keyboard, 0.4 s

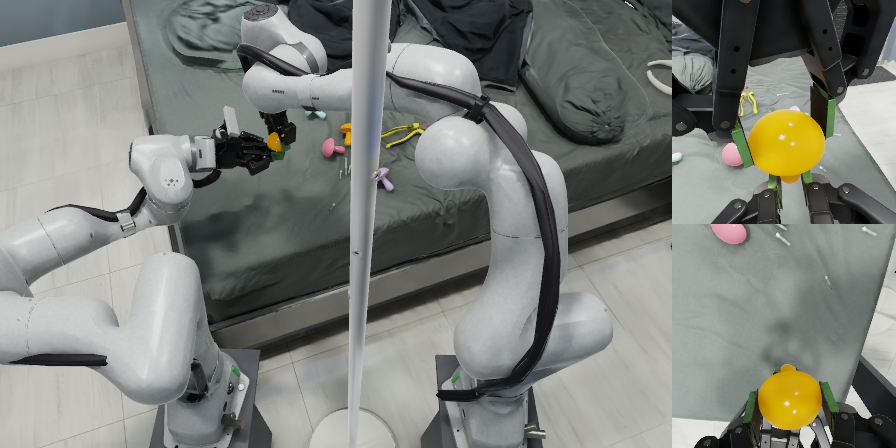R -152 903 848, -1 100 -2, 57 -1 -82, 57. L -159 945 845, 91 31 29, 31 -3 -95, 21. Camera 1138, -1 83 55, 100 1 0

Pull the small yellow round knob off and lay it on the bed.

R> d1 r23 x40 L> x20
